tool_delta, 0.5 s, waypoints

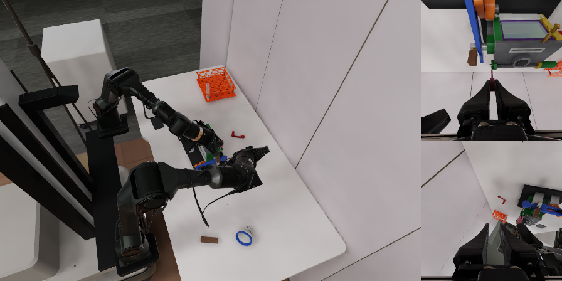R 128 732 536, 18 57 80, -87 47 -14, 21. L 33 789 620, 61 75 25, -38 0 92, 8. Camera 959, 0 78 63, 100 0 0

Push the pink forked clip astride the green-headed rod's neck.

R500500500500500500499 L501501501499500500492
